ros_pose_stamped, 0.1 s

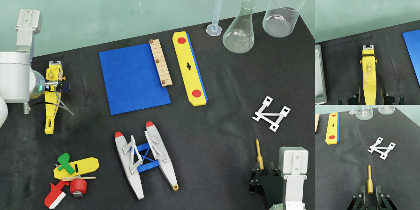R 361 -236 35, 84 -21 -50, -24 -97 1, 23. L 653 193 69, 49 -8 -87, -17 -99 0, 43. Camera 98 64 821, 51 -12 -85, -23 -97 0
right_pose: {position: {x: 0.3613, y: -0.2359, z: 0.0350}, orientation: {x: 0.859, y: -0.100, z: 0.498, w: 0.066}}
right_gripper: {position: 0.0232}
left_pose: {position: {x: 0.6528, y: 0.1927, z: 0.0693}, orientation: {x: 0.962, y: -0.081, z: 0.259, w: 0.022}}
left_gripper: {position: 0.0427}

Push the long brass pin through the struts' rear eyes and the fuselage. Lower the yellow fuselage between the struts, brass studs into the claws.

right_pose: {position: {x: 0.3648, y: -0.2371, z: 0.0308}, orientation: {x: 0.859, y: -0.102, z: 0.497, w: 0.065}}
right_gripper: {position: 0.0236}
left_pose: {position: {x: 0.6549, y: 0.1928, z: 0.0649}, orientation: {x: 0.962, y: -0.082, z: 0.259, w: 0.022}}
left_gripper: {position: 0.0414}
